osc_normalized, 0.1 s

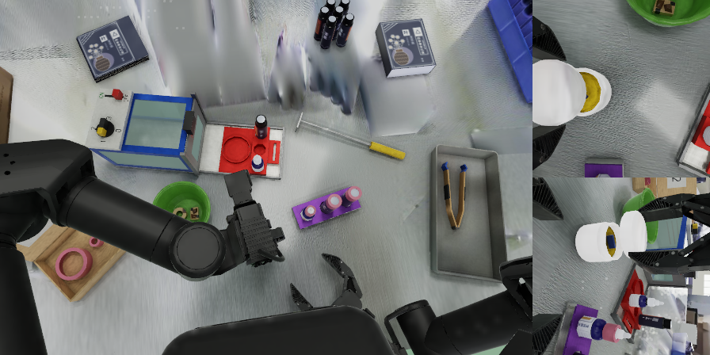R 165 -98 59, 73 58 -36, 62 -78 -1, 99. L 219 16 108, 0 0 -100, 26 -97 0, 73. Camera 176 -2 830, 27 -1 -96, -5 -100 0

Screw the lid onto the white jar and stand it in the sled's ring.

[0.011, 0.052, -0.014, 0.002, -0.005, 0.017, -0.85, 0.000, 0.000, 0.000, 0.000, 0.000, 0.000, 0.41]
